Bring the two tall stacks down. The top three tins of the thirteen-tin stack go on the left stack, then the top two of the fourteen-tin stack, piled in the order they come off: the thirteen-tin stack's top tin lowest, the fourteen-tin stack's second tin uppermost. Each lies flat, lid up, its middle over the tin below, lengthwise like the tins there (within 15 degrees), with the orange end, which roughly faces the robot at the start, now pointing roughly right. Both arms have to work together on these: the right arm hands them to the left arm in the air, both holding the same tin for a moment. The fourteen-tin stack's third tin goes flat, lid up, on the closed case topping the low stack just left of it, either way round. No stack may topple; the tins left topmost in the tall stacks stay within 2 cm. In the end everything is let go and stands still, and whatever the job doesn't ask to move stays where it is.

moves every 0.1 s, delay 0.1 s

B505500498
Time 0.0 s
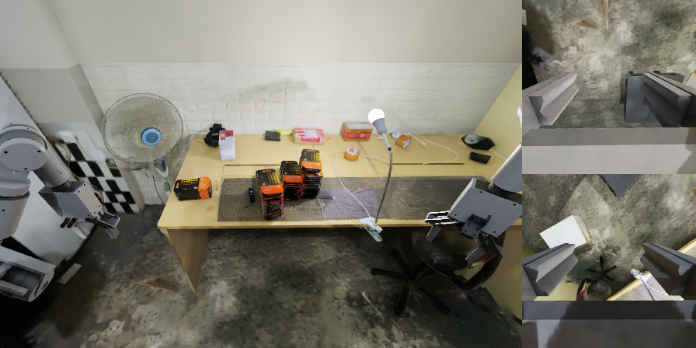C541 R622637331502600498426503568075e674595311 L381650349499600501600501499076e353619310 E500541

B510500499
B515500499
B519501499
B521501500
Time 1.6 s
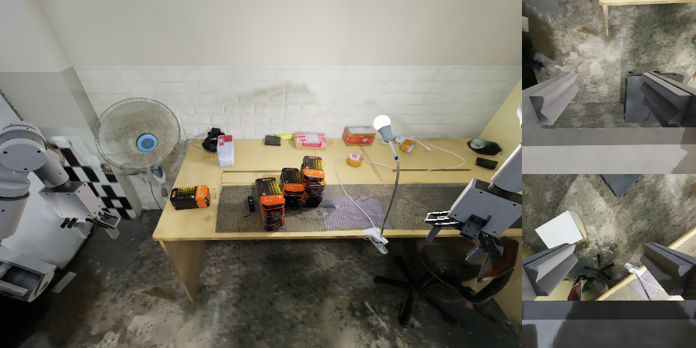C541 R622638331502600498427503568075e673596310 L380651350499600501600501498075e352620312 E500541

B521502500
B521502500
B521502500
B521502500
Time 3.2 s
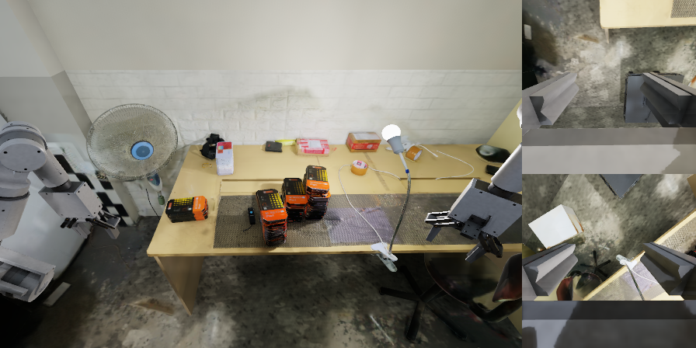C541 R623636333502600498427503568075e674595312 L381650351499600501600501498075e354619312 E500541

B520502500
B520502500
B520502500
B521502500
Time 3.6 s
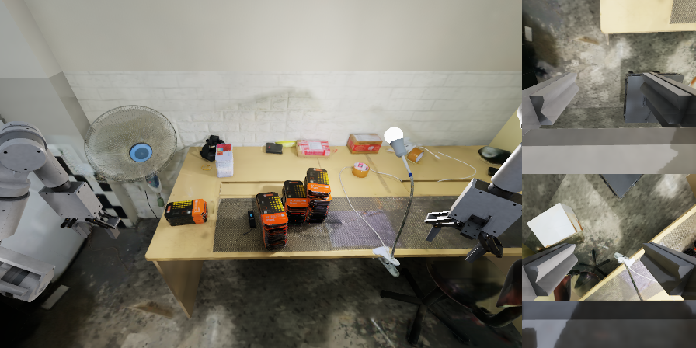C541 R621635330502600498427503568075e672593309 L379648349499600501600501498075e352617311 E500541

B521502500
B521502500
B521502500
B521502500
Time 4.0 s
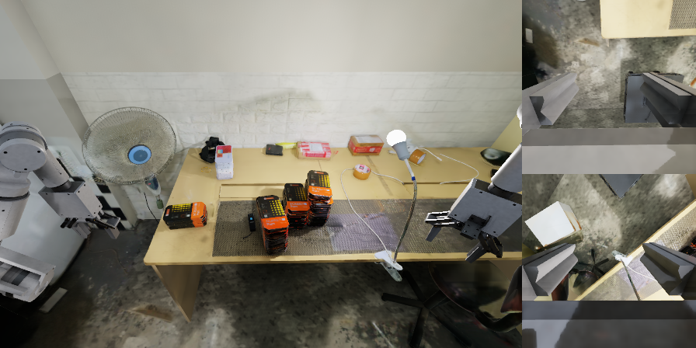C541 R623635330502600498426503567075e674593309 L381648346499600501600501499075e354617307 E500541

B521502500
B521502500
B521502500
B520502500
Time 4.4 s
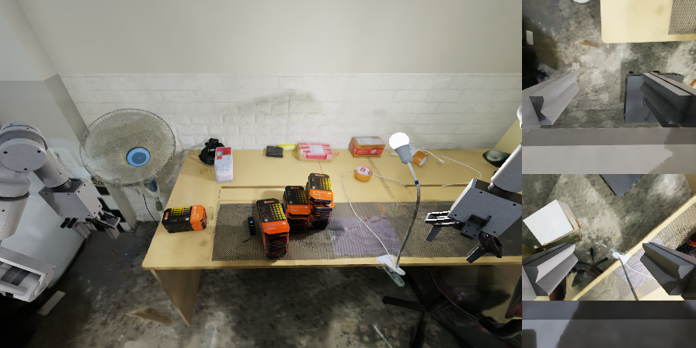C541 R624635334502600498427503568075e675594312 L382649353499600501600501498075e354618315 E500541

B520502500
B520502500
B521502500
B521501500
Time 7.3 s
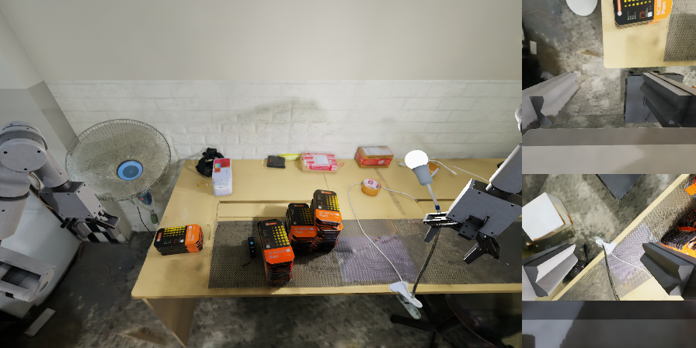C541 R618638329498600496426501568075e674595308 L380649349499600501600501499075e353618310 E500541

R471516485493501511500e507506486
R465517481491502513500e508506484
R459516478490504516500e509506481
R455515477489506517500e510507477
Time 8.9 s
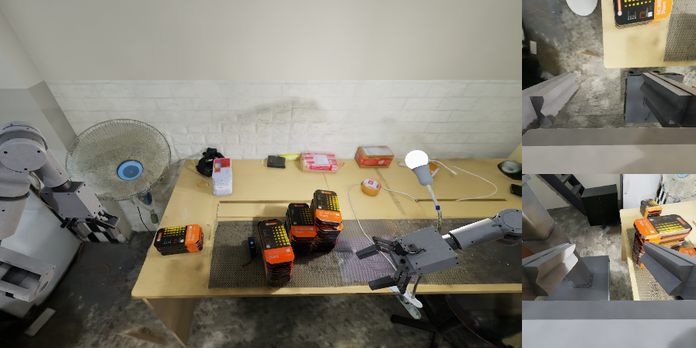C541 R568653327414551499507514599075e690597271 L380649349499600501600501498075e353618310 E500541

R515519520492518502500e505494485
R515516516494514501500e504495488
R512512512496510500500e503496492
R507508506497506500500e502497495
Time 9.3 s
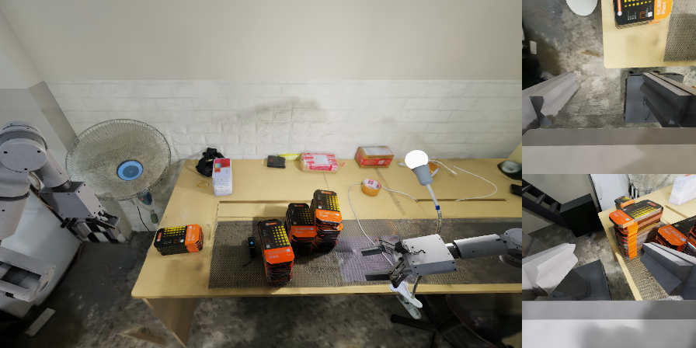C541 R573660334415551513528523593075e692595266 L380649349499600501600501499075e353618310 E500541

R503503502e501499498
hold
hold
hold
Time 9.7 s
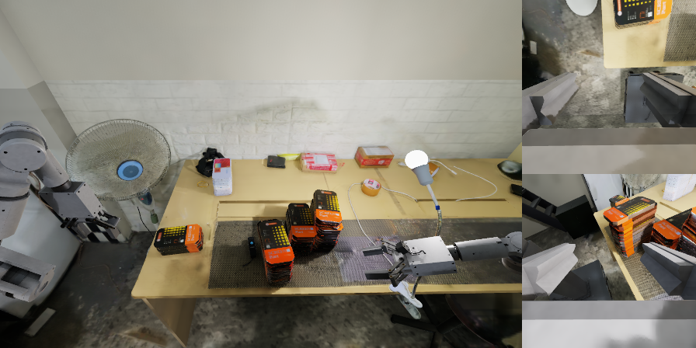C541 R574661335415551514530525592075e692595265 L380649349499600501600501499075e353618310 E500541

hold
R498499501e499501499
R494497507501503502500e497505499
R488495515501506505500e495510499
R482492521501508507500e491516499
R476488527501510509500e487521499
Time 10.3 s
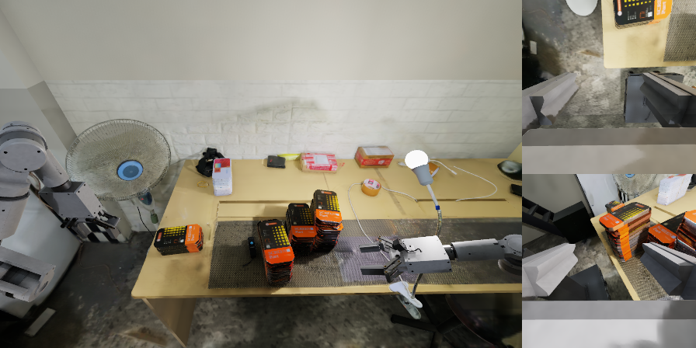C541 R570660339414546520535526590075e690599264 L380649349499600501600501498075e353618310 E500541

R473485533500513511500e484526499
R472482537499516512500e480529499
R472480541499517514500e477531499
R473479543499518515500e472534499
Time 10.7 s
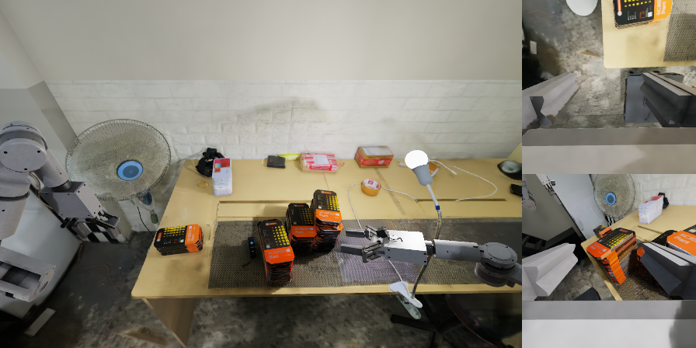C541 R558652355414531540549534580075e682611264 L380649349499600501600501498075e353618310 E500541

R475479544496520516500e468535499
R479480544494521517500e465535499
R482482542493522518500e461535499
R484486539492522518500e457534499
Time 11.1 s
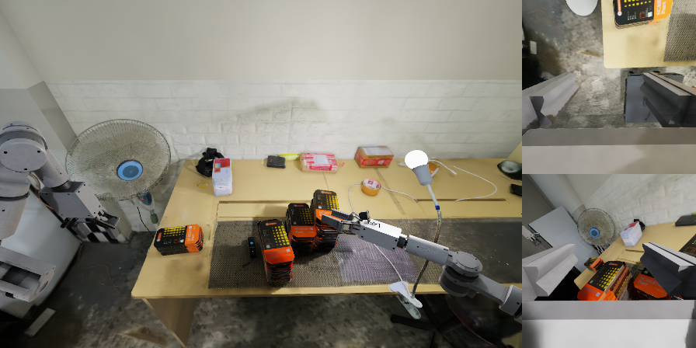C541 R550645375425515564561553559075e667625264 L380649349499600501600501499075e353618310 E500541

R486491535490521518500e454532500
R487496530488521518500e451529500
R487503523486521518500e448527499
R486508516484519517500e447523498
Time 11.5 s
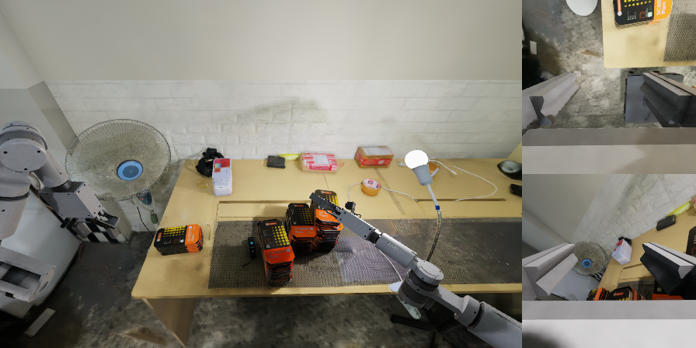C541 R545644388445511583558577528075e648637263 L380649349499600501600501499075e353618310 E500541

R485512509483518516500e446520498
R482516501482517516500e446516497
R478519494482515514500e446512496
R475521487482513512500e448509496
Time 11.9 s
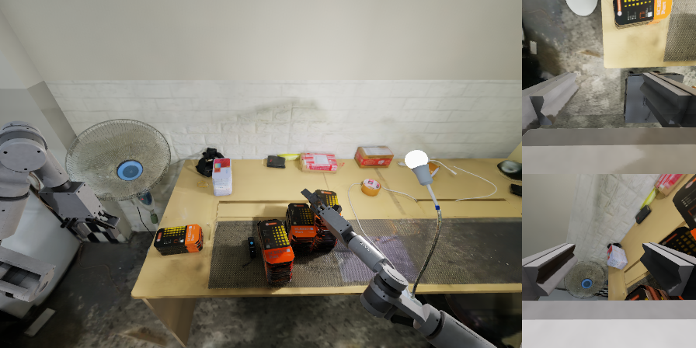C541 R538651389464524590542590493075e626644262 L380649349499600501600501499075e353618310 E500541

R473520481482511511500e450506496
R471519476482510510500e453503495
R470517472482508509500e455500495
R470514470484506508500e460498495
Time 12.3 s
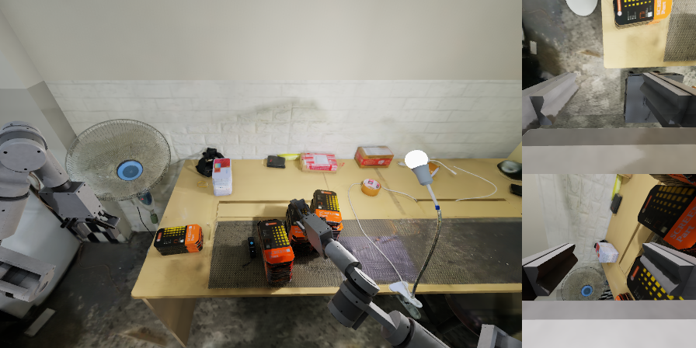C541 R527659380473544586526589463075e606646260 L380649349499600501600501499075e353618310 E500541

R472512470485506507500e464497495
R475510471487504505500e468496495
R478506474489503504500e474496495
R483505478491502503500e480496496
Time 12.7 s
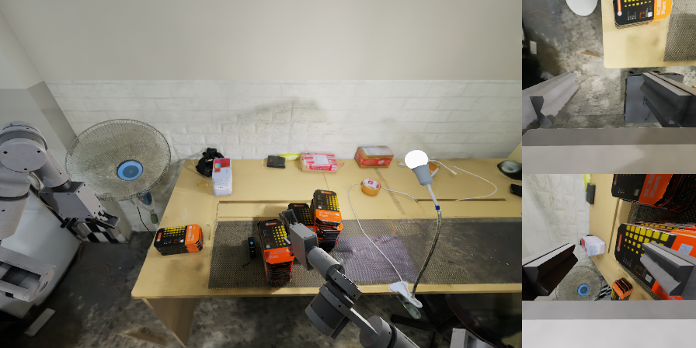C541 R517664368475558578516582445075e593645258 L380649349499600501600501499075e353618310 E500541

R487502484494501502500e486497497
R493501491497501501500e492498498
R497500496e497499499
R499500499
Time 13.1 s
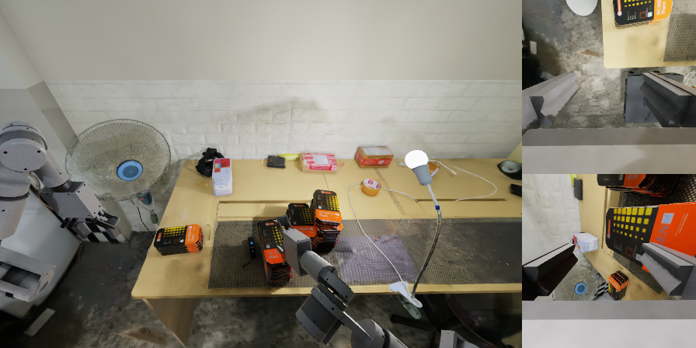C541 R513664363474561575514579440075e589645257 L380649349499600501600501499075e353618310 E500541

hold
hold
hold
R500504501500500500460
R501509502500500500460
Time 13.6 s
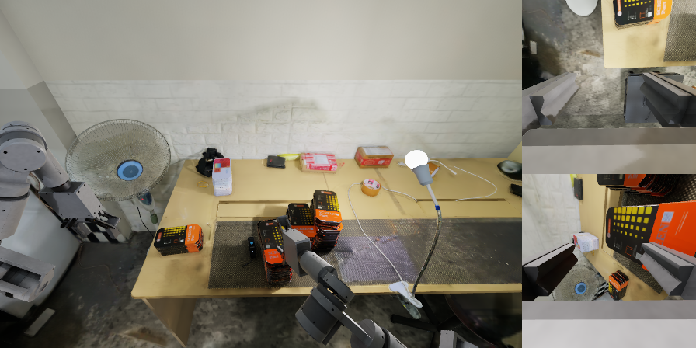C541 R513665363474561575513579440066e589645257 L380649349499600501600501499075e353618310 E500541

R501507502500500500469
R501506501500500500488
R500507502e509502508
R500507502e509502509
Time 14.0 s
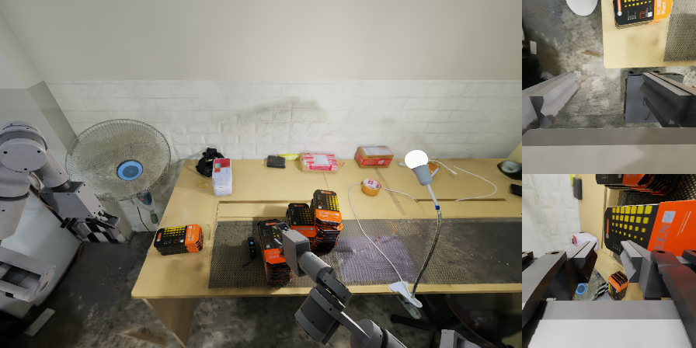C541 R513668364474561575513579440032e590645258 L380649349499600501600501499075e353618310 E500541

R501506502
R501506501
R500507501501500499500
R500505501
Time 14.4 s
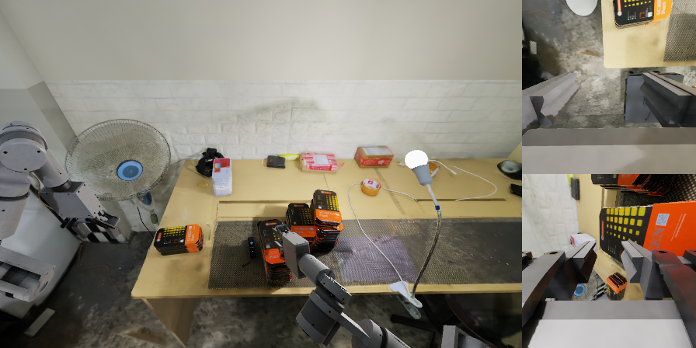C541 R513671365475561575513579440032e592645259 L380649349499600501600501499075e353618310 E500541

R500504501
R500504501
R500504501
R501504501e505501505
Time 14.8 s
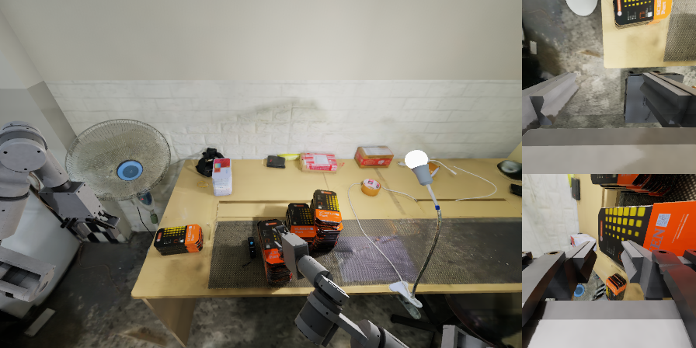C541 R513672365475561575514579441032e593645259 L380649349499600501600501499075e353618310 E500541

R501504501e505501505
R500503501
R500502499
hold
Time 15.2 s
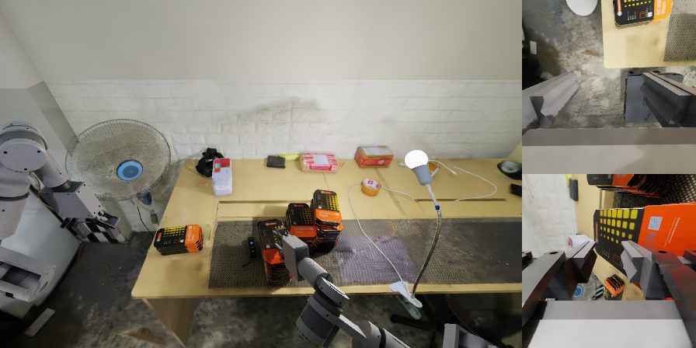C541 R514674365475561575514579440032e594646260 L380649349499600501600501499075e353618310 E500541

R500501499
R500502498
R500502499
R500501499
R500501499
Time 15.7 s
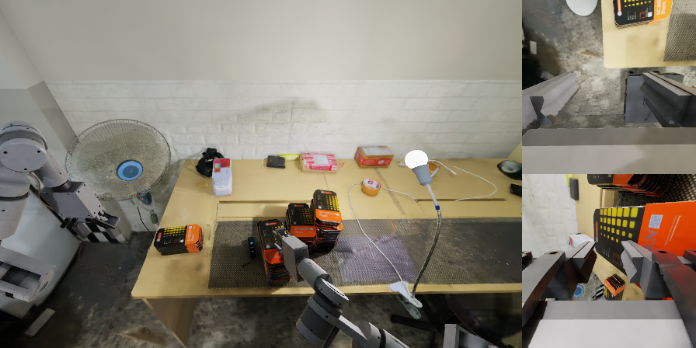C541 R514675365475561575514579441032e595646259 L380649349499600501600501499075e353618310 E500541

R500502498
R500502498
R500501498
R500501499
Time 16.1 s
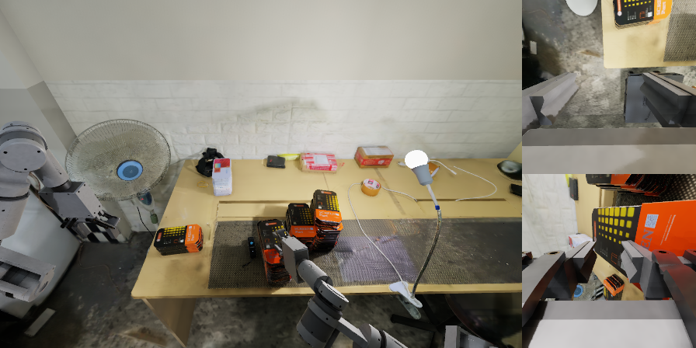C541 R514675364475561575514579441032e595646259 L380649349499600501600501499075e353618310 E500541

R500502499
hold
hold
hold
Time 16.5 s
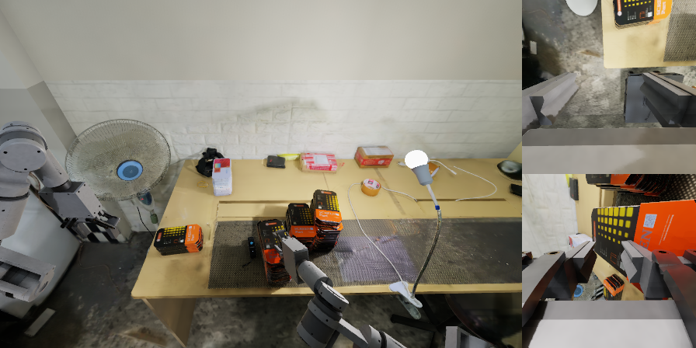C541 R514675364475560576514580441032e595646258 L380649349499600501600501499075e353618310 E500541

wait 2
R501500499
R501501498
R501501496
R501500494
R501499493
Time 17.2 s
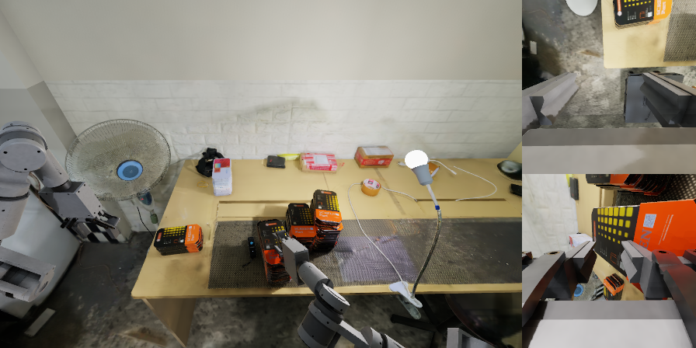C541 R514675363474560576513580441032e596646257 L380649349499600501600501499075e353618310 E500541

R502500493
R501500493
R501499493
R502499493
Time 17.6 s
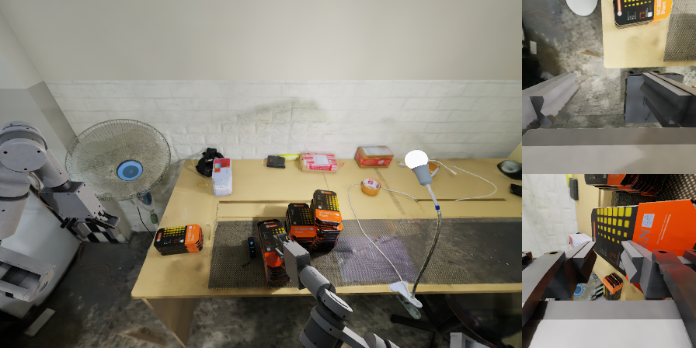C541 R514675360474560576513580441032e597646256 L380649349499600501600501499075e353618310 E500541

R502500493e506501500
R502500493e506501501
R501499493
R501499493
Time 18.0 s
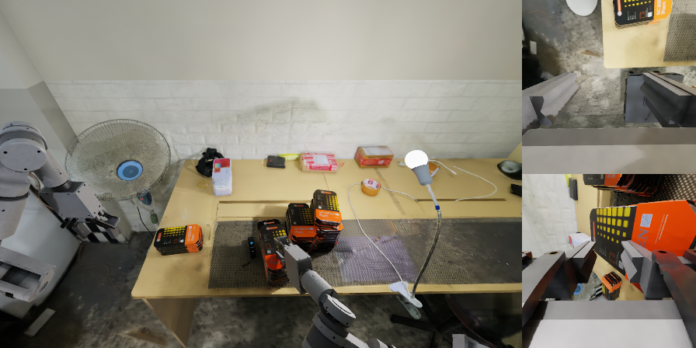C541 R515675357474560576514580441032e598646255 L380649349499600501600501499075e353618310 E500541

R502500493
R502500493
R502500493
R504490480
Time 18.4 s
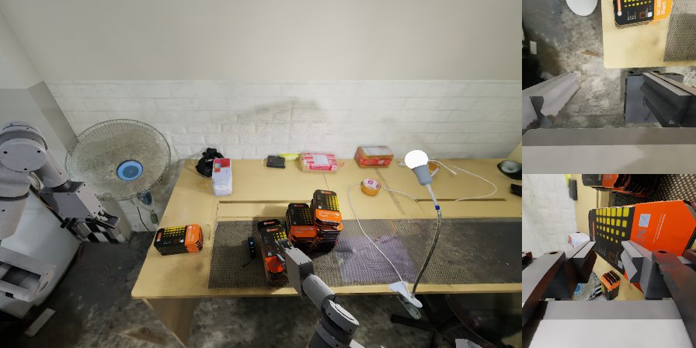C541 R515675354474560576514580441032e599646251 L380649349499600501600501499075e353618310 E500541

R507480467
R509476463e508499481
R509477463e508499483
R505486479
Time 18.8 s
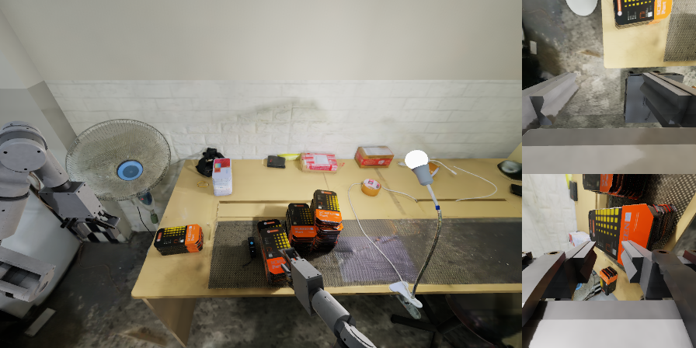C541 R519666340475560575514580441032e601646245 L380649349499600501600501499075e353618310 E500541

R502497494
hold
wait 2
R501503498506500502500
R502508496511500503500
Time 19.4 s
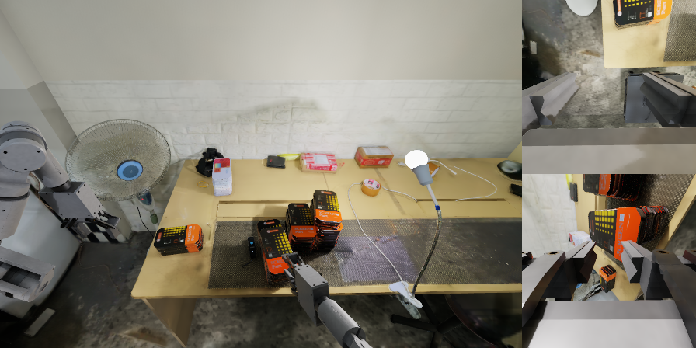C541 R519665338474557578511582444032e605646242 L380649349499600501600501499075e353618310 E500541

R503512494513499502500
R503510495514499503500
R503511495514499503500
R503511495514499502500
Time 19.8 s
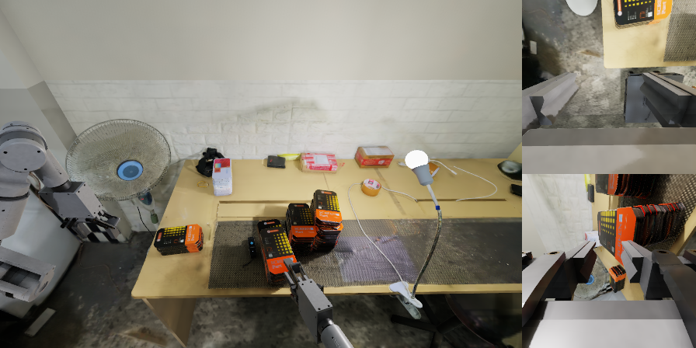C541 R520670336471540587506592460032e616645240 L380649349499600501600501499075e353618310 E500541

R502510495514500502500
R502509495513500502500e506498496
R502509495513499502500e502498494
R502510495514499503500
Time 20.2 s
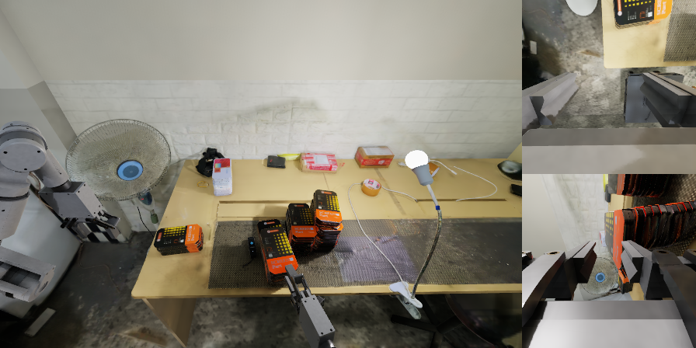C541 R522675334470521593501598478032e621645241 L380649349499600501600501499075e353618310 E500541

R501510496512500502500
R500508498510500501500e490501499
R498508503506500501500e490499492
R497509506
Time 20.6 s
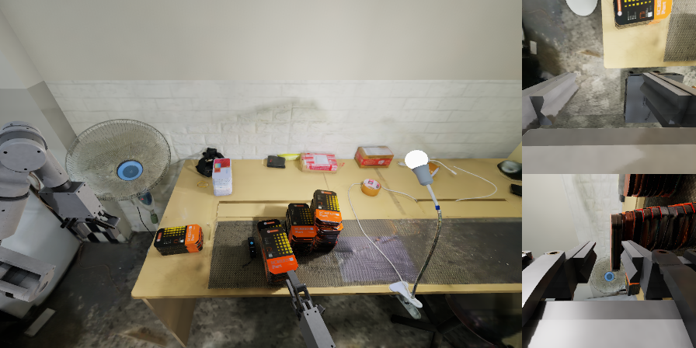C541 R522679334470507595498600492032e619646242 L380649349499600501600501499075e353618310 E500541

R496505509
R496502512
R496501512e494499495
R496501512e494499493
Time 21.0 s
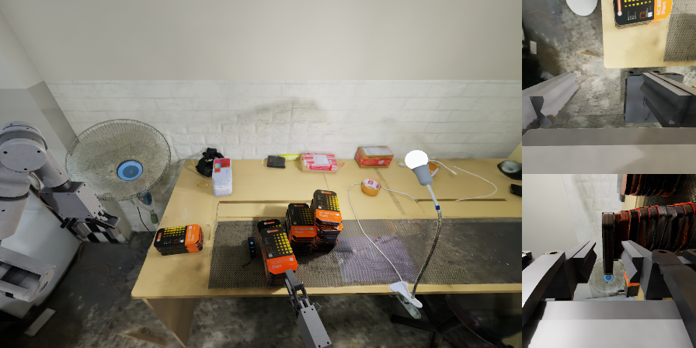C541 R521681338470506595498600493032e616646242 L380649349499600501600501499075e353618310 E500541

R497500509
R498500507
R499499503500500500468
R499499501500500500468
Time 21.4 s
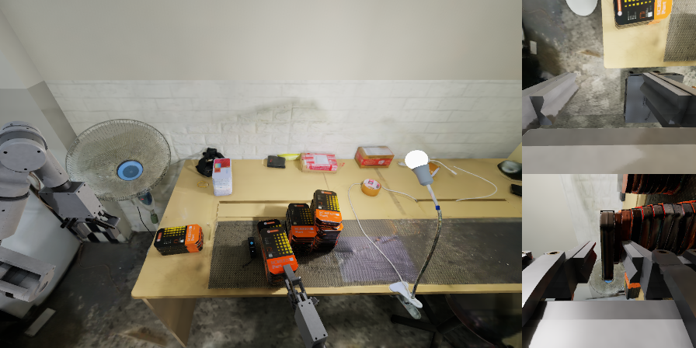C541 R520682340470507595499600492022e614646241 L380649349499600501600501499075e353618310 E500541

R500500500500500500479
R500500500500500500486
R500500500500500500486
R500500500500500500486
R502489494501500500490
R504477488503500501490
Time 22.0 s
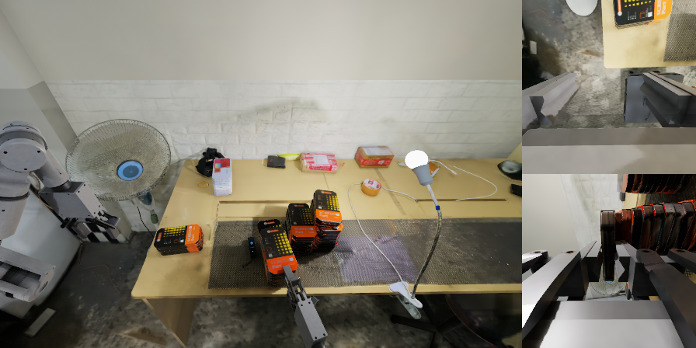C541 R520680340470507595499600493015e616646241 L380649349499600501600501499075e353618310 E500541

R491470498503494501490
R479468511503487500490e520500512
R472467519503484500490
R469468522503484499490
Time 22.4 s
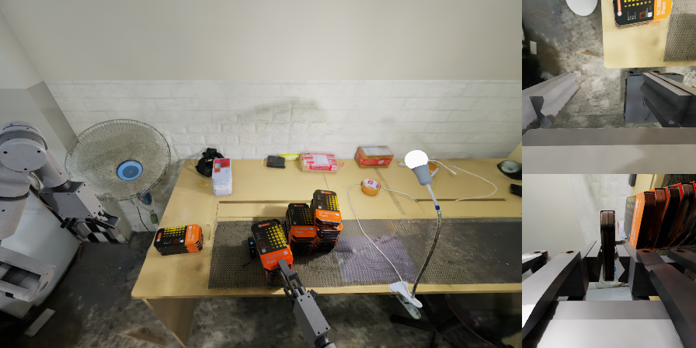C541 R513668342455503589499600496015e622645245 L380649349499600501600501498075e353618310 E500541

R470471521503485500490
R474474518503487500490
R481481513502490500490
R486486509501493500490
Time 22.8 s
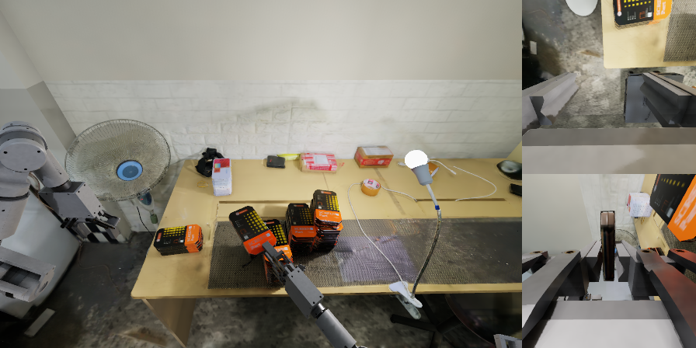C541 R501658349439500579500600500015e626645256 L380649349499600501600501499075e353618310 E500541

R493493505501497500490
R498497502
hold
hold
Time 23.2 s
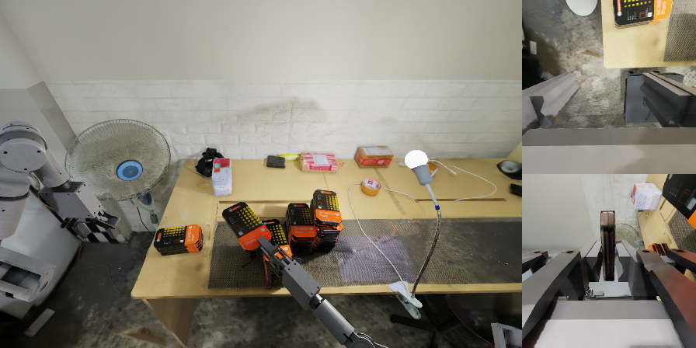C541 R500656350437500578500600500015e627645260 L380649349499600501600501499075e353618310 E500541

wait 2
Le500500500
L501500501500500501500e501499501
L503501501500501503500e503499503
L505503502500501504500e505499504
L507504503501501506500e506498505
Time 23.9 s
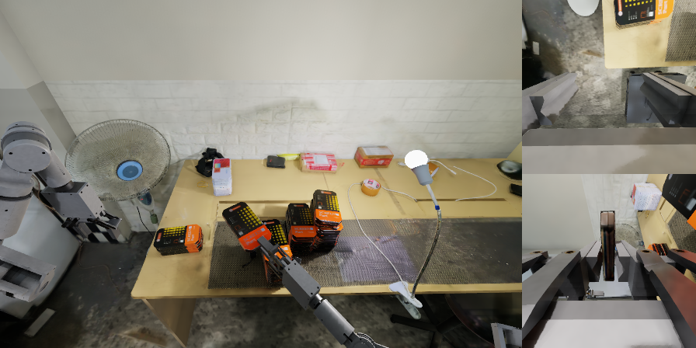C541 R500656350437500578500600500015e627645260 L381650349496600501600504498075e354618311 E500541

L509504503501501507500e507498506
L510505504502502508500e509497508
L511505505502502509500e511497508
L512505505503502510500e512497509
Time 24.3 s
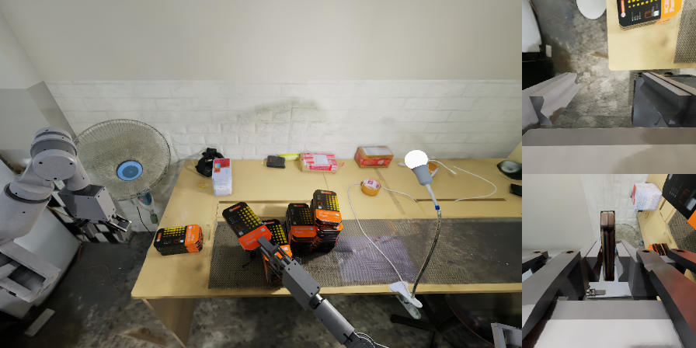C541 R500656350437500578500600500015e627645260 L385652350484599503599516496075e358617314 E500541

L513505506504503510500e513496510
L515505507505504511500e515496510
L516505507506504512500e517495511
L517504507507505512500e518495511
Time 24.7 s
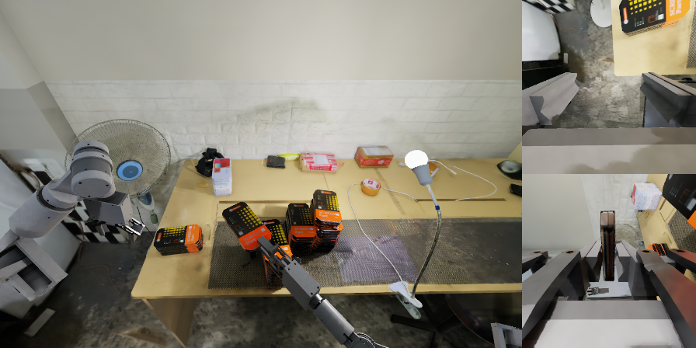C541 R500656350437500578500600500015e627645260 L391655353469594511595532493075e364615318 E500541

L517504508508506512500e519495511
L518503509510506512500e520495510
L520503509511507512500e521494510
L521502509512508511500e522494510
